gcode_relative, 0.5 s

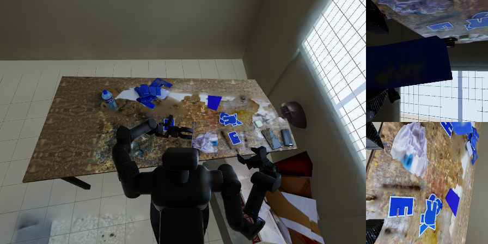R 261 -439 165, 73 33 -60, 39 -92 -2, 105. L 396 -101 167, -17 -99 -2, -1 -2 100, 87. Camera -195 14 1384, 50 -3 -87, -3 -100 2

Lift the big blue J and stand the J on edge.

T1 G91 G1 X3.0 Y1.9 Z-1.2 A1.0 B0.0 C0.0 S105.2
T2 G91 G1 X-0.4 Y-1.6 Z-0.4 A-0.6 B0.1 C0.2 S81.0
